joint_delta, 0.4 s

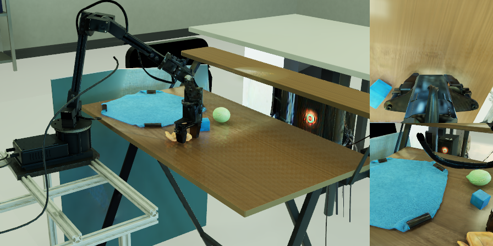R joints -34 12 21 2 57 37, 252 -174 13, -1 0 -100, -95 -30 1, 40. Camera -406 -1246 528, 48 80 -35, 86 -52 0

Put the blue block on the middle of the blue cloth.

R498474467502568500501
